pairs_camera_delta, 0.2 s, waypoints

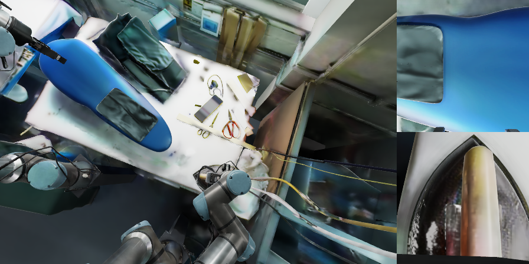R 110 225 863, -5 23 97, 18 -96 23, 44. L -556 -296 733, 35 26 90, -76 -48 43, 50. Camera 984, 0 -24 -97

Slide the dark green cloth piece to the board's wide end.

R: position x=+0 y=-4 z=-16 rotation rx=+0.0 ry=-0.1 rz=+0.0 grip=-1 | L: position x=+0 y=+0 z=+0 rotation rx=+0.0 ry=+0.1 rz=-0.1 grip=+1
